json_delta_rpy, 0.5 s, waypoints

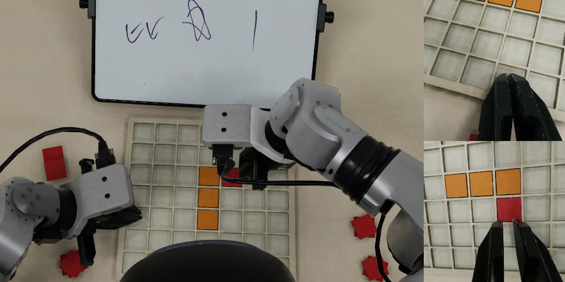R 306 -61 32, -6 39 -92, 99 -10 -10, 10. L 259 78 14, 13 -70 -70, -98 -18 0, 2. Camera -4 7 864, 39 -3 -92, -4 -100 2

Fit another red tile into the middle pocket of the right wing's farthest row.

{"right": {"position": {"x": -58.8, "y": -71.6, "z": 6.3}, "rotation": {"roll": 5.9, "pitch": -2.9, "yaw": 8.9}, "grip": 0.35}, "left": {"position": {"x": -2.1, "y": 0.9, "z": -2.9}, "rotation": {"roll": 0.4, "pitch": 1.0, "yaw": 0.3}}}
